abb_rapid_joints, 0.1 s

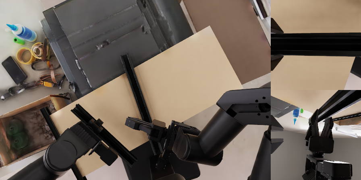R joints -113 -22 142 -157 -39 61 -69, 298 29 174, 58 81 -12, -2 16 99, 14. L joints 43 141 27 -136 14 9 -46, 311 179 81, 0 0 -100, -47 88 0, 37. Camera 401 -39 910, 0 2 -100, -33 -94 -2
T_ROB_R: MoveAbsJ [-113.1,-22.1,142.0,-157.0,-39.1,60.5,-68.8], vmax, fine, tool0;
T_ROB_R: g_MoveTo 14.2;
T_ROB_L: MoveAbsJ [42.8,140.7,26.9,-135.7,14.5,8.6,-45.7], vmax, fine, tool0;
T_ROB_L: g_MoveTo 36.8;

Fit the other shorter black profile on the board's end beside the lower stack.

T_ROB_R: g_MoveTo 13.7;
T_ROB_L: MoveAbsJ [42.5,140.4,27.1,-135.7,14.5,8.4,-45.6], vmax, fine, tool0;
T_ROB_L: g_MoveTo 0.0;
